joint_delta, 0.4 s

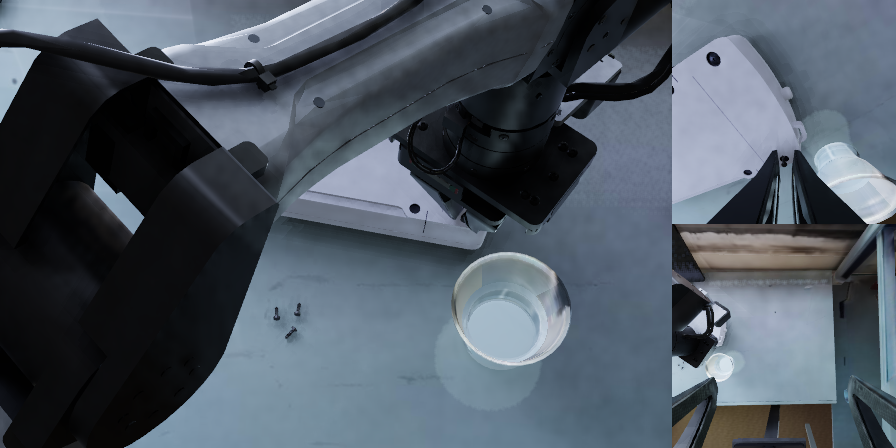R joints -13 78 99 -83 -6 -11, 283 -275 308, 48 0 -88, 0 -100 0, 98. L joints -44 134 115 -73 1 -10, 323 -82 48, -2 0 -100, -56 -83 1, 13. Camera 1 -1 719, 41 0 -91, 7 -100 3

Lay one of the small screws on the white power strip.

R500500500500500500501 L503491568419499489499
